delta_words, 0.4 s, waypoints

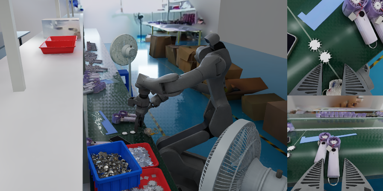R -33 756 1741, -84 53 -11, -14 0 99, 59. L -34 784 1522, -13 98 13, 43 -6 90, 61. Base. Camera 816, 0 34 94, 100 0 0

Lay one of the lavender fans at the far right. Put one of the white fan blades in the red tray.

R right 0 tipaway 0 close 1 L left 42 up 4 near 18 tipnear 4 ccw 16 tipright 1 open 1 B500500500
